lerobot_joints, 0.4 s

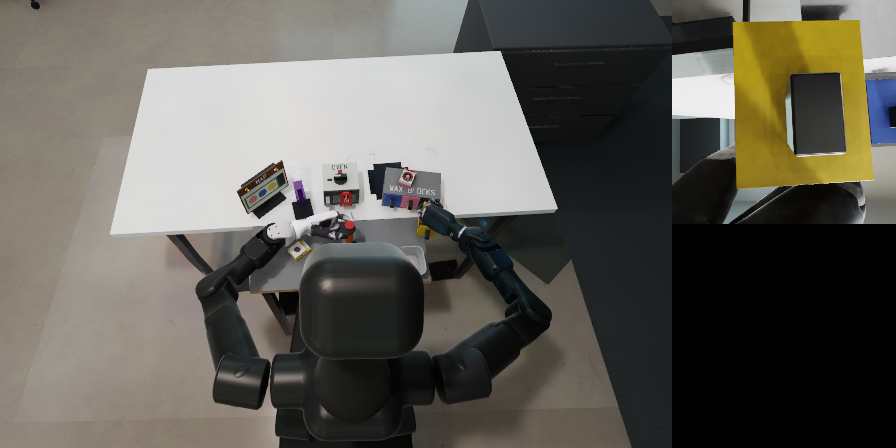R joints -34 -51 41 14 -106 -7 -28, 542 -280 68, 89 -8 -46, 11 99 5, 43, tips 1 88 169, 0 149 180, -12 94 122, -29 102 125, -46 106 121. L joints -48 28 -54 21 -49 -4 -27, 426 -13 134, -59 -81 -2, 81 -59 1, 22, tips -2 107 157, -2 155 162, 11 110 106, 31 106 108, 49 108 108. Camera -92 20 1174, 46 0 -89, -2 -100 -1
{"right_j1.pos": -33.8, "right_j2.pos": -51.2, "right_j3.pos": 40.7, "right_j4.pos": 13.7, "right_j5.pos": -105.7, "right_j6.pos": -6.9, "right_j7.pos": -27.6, "right_grip.pos": 47, "right_thumb_x.pos": 0.7, "right_thumb_y.pos": 88.3, "right_thumb_z.pos": 169.1, "right_index_x.pos": 0.0, "right_index_y.pos": 148.7, "right_index_z.pos": 180.0, "right_middle_x.pos": -12.2, "right_middle_y.pos": 94.0, "right_middle_z.pos": 122.2, "right_ring_x.pos": -29.0, "right_ring_y.pos": 101.9, "right_ring_z.pos": 125.0, "right_little_x.pos": -45.5, "right_little_y.pos": 105.6, "right_little_z.pos": 120.7, "left_j1.pos": -47.6, "left_j2.pos": 28.4, "left_j3.pos": -54.5, "left_j4.pos": 20.7, "left_j5.pos": -48.7, "left_j6.pos": -3.7, "left_j7.pos": -27.5, "left_grip.pos": 24, "left_thumb_x.pos": -2.3, "left_thumb_y.pos": 107.0, "left_thumb_z.pos": 157.2, "left_index_x.pos": -2.4, "left_index_y.pos": 155.3, "left_index_z.pos": 161.5, "left_middle_x.pos": 11.3, "left_middle_y.pos": 109.8, "left_middle_z.pos": 106.2, "left_ring_x.pos": 30.7, "left_ring_y.pos": 106.0, "left_ring_z.pos": 108.0, "left_little_x.pos": 49.2, "left_little_y.pos": 108.3, "left_little_z.pos": 107.8}

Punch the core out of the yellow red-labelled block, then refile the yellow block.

{"right_j1.pos": -38.1, "right_j2.pos": -52.0, "right_j3.pos": 46.3, "right_j4.pos": 15.1, "right_j5.pos": -102.0, "right_j6.pos": -9.5, "right_j7.pos": -25.6, "right_grip.pos": 0, "right_thumb_x.pos": 0.7, "right_thumb_y.pos": 88.1, "right_thumb_z.pos": 169.2, "right_index_x.pos": 0.0, "right_index_y.pos": 148.8, "right_index_z.pos": 180.0, "right_middle_x.pos": -12.2, "right_middle_y.pos": 94.0, "right_middle_z.pos": 122.1, "right_ring_x.pos": -29.0, "right_ring_y.pos": 101.9, "right_ring_z.pos": 124.9, "right_little_x.pos": -45.5, "right_little_y.pos": 105.6, "right_little_z.pos": 120.7, "left_j1.pos": -47.6, "left_j2.pos": 28.4, "left_j3.pos": -54.5, "left_j4.pos": 20.7, "left_j5.pos": -48.7, "left_j6.pos": -3.7, "left_j7.pos": -27.5, "left_grip.pos": 0, "left_thumb_x.pos": -2.3, "left_thumb_y.pos": 106.8, "left_thumb_z.pos": 157.2, "left_index_x.pos": -2.4, "left_index_y.pos": 155.0, "left_index_z.pos": 161.5, "left_middle_x.pos": 11.3, "left_middle_y.pos": 109.8, "left_middle_z.pos": 106.1, "left_ring_x.pos": 30.7, "left_ring_y.pos": 106.0, "left_ring_z.pos": 108.0, "left_little_x.pos": 49.2, "left_little_y.pos": 108.3, "left_little_z.pos": 107.8}
